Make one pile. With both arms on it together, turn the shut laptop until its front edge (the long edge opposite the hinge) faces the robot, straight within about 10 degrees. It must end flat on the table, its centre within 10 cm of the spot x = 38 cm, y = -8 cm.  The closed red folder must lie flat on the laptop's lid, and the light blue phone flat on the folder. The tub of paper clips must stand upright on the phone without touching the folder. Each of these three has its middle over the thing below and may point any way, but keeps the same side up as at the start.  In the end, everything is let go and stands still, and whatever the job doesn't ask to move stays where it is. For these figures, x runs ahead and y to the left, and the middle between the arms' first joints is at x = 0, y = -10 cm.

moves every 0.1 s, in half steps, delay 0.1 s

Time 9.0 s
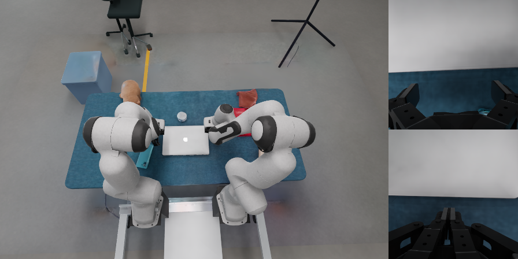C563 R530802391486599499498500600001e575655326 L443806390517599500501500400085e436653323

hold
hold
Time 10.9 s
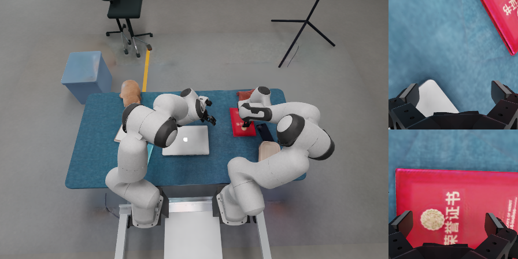C563 R584800420487599500496499600085e601667327 L529796414546589494577457453085e459667340

R578506544497496499500 L628498542484460490500
R578506544 L628498542484460490500
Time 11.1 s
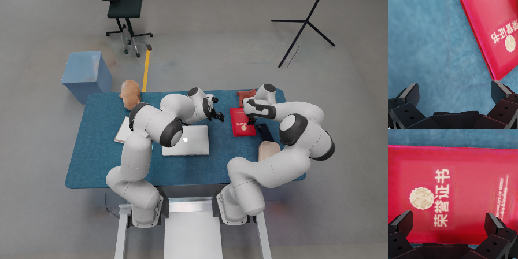C563 R591800423487599500496499600085e603670328 L539796417549587495580453464085e463670342

R574504545 L623498541484460490500
R573504543 L616498540486462490500
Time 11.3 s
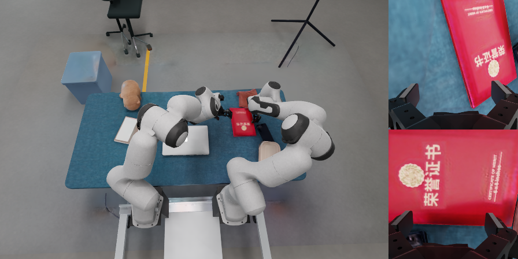C563 R601801429488599499494500600085e607674330 L556795422553585498583447483085e469677345

R555504532 L587500533489472493500
R540502525 L563500525492480494500
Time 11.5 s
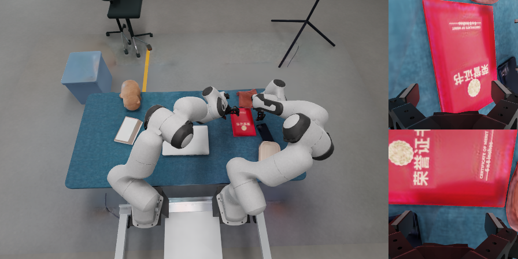C563 R608802433488599499494500600085e610678332 L568795425556583500583444496085e474682347

R515498512 L524500515496490499500
R504496505 L506498506
